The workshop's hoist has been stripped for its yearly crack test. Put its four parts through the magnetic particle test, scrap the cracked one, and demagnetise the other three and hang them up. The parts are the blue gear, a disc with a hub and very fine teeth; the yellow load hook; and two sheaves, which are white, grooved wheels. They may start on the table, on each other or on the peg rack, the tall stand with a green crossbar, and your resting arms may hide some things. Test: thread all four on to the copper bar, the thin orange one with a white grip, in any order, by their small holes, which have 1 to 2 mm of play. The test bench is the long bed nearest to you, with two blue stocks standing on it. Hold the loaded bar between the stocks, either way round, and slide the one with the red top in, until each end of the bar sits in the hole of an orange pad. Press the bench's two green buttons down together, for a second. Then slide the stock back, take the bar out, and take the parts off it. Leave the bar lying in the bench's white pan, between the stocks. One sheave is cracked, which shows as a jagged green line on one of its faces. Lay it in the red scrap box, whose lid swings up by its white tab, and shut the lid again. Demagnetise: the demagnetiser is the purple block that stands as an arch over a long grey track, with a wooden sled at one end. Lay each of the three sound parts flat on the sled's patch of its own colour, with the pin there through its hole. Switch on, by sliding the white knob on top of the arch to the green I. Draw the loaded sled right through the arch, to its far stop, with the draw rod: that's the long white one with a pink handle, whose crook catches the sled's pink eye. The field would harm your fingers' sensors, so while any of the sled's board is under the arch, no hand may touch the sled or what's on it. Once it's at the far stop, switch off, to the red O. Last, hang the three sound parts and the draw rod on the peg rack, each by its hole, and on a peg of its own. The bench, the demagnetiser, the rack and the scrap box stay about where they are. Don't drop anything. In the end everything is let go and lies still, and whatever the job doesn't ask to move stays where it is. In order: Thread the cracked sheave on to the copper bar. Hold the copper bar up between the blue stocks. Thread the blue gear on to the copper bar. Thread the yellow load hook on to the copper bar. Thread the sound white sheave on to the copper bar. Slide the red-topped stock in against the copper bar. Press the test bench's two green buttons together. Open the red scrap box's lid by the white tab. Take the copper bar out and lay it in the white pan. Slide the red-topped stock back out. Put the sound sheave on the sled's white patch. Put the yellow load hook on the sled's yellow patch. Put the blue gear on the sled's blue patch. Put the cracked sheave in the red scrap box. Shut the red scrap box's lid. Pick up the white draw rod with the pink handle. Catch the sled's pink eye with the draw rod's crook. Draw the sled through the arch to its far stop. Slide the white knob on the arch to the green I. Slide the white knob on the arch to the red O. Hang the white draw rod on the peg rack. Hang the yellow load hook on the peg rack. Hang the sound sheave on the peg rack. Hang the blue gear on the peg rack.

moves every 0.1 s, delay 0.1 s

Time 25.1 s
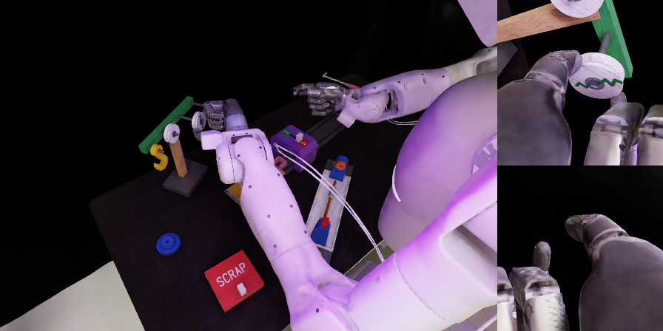C548 R539623430407497464531443424025e665591419 L472612386411518543534463587044e538616273

R500508482514486484500e503486506
R504510488515489483500e504487505
R506510494514491485500e504488504
R506509498512494488500e503491503
R505505500508497493500e502494502
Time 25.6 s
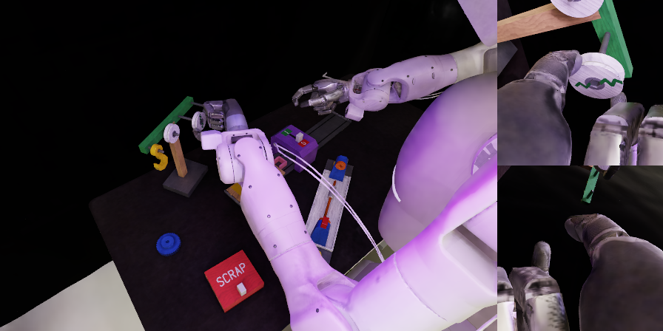C548 R541627424419530451533454418025e667585421 L472612386411518543534463587044e538616273

R502502500502499498500e501498501
hold
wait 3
R498501490501497499500e497499501
R492506465504488495500e489498502
R488514434509478491500e478496504
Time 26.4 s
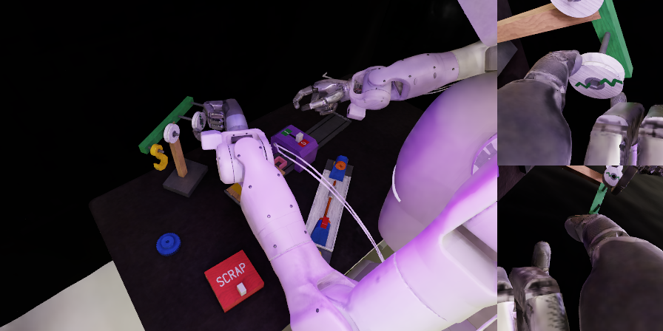C548 R541629420424538447536457417025e665583422 L472612386411518543534463587044e538616273

R493521412514470488500e469493505
R504527405520464485500e463489504
R517532411526462484500e459485503
R529535426531463485500e458482501
R535534447534465487500e459479498
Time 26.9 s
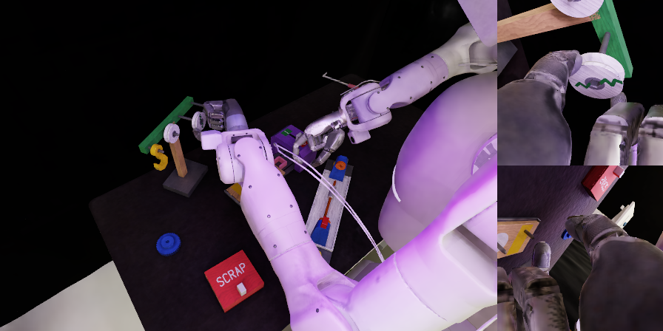C548 R545644374478575438573470438025e647578423 L472612386411518543534463587044e538616273

R534529469534469491500e463479496
R529523486530474494500e470481495
R521515497524481497500e478484495
R512508501514489499500e487490497
R504503501505496500500e495497499
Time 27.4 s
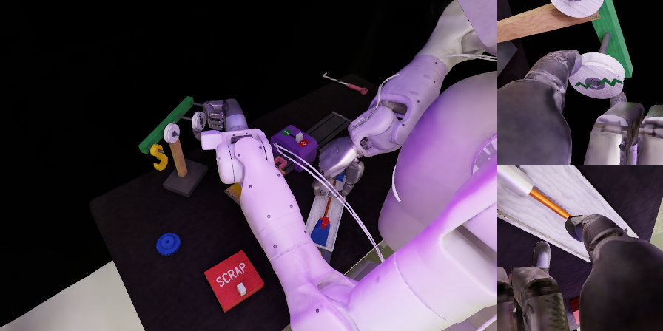C548 R560657363510598484593486467025e631569421 L472612386411518543534463587044e538616273

hold
hold
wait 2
R500505500
R500511501
R500512501
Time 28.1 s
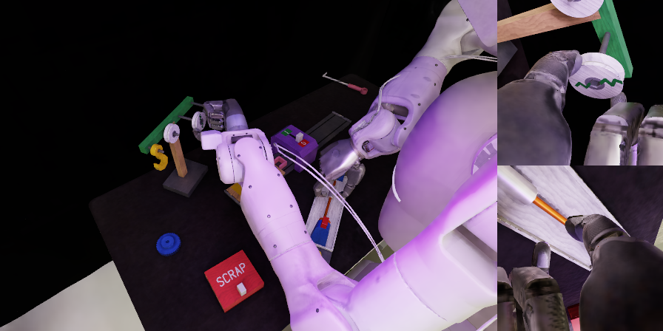C548 R560659363510599488594487469025e630569421 L472612386411518543534463587044e538616273

R500511501500501499494
R500510501500501499494
R500509500
R500506500
R500506500
